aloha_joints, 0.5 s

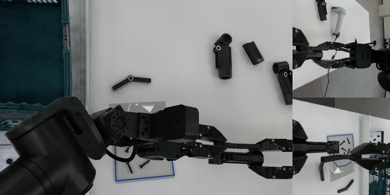R joints -2 -50 18 -91 -6 -4 62, 369 -225 117, 12 73 -68, 99 -10 8, 30. L joints -46 28 -76 -76 32 -6 -41, 394 -121 169, -7 -93 -37, -100 9 -4, 9. Camera 295 193 846, 26 -25 -93, -6 -97 24
[-0.797, 0.494, -1.325, -1.328, 0.559, -0.104, -0.712, 0.08, -0.030, -0.868, 0.308, -1.593, -0.103, -0.068, 1.087, 0.28]

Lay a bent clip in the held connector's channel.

[-0.759, 0.527, -1.345, -1.391, 0.518, -0.116, -0.645, 0.00, -0.030, -0.868, 0.308, -1.593, -0.103, -0.068, 1.087, 0.00]
